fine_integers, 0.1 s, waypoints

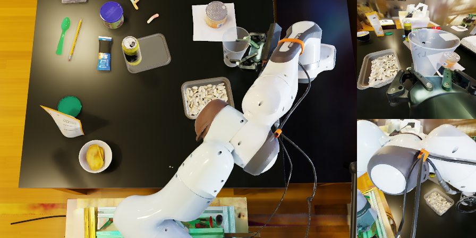R 622 -264 117, 27 84 -46, 95 -30 2, 76. Camera 38 -53 1416, 25 -1 -97, -1 -100 0
62196,-26387,11651,-18255,-13525,-11198,7611

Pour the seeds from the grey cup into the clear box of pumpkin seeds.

62694,-26312,9753,-18164,-13140,-11180,3684
